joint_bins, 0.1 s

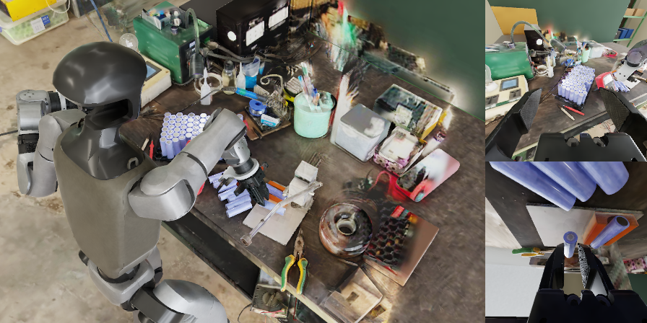R joints -106 -8 138 17 62 51 33, 286 -135 50, 12 -50 -86, 97 25 -1, 17. L joints 16 18 74 -38 -21 45 -82, 166 279 217, 90 -36 -25, -36 -93 3, 82. Camera -266 -571 1030, 47 44 -76, 68 -74 0

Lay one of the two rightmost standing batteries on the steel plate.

128 128 128 129 128 127 129 0 128 128 128 128 128 128 128 255
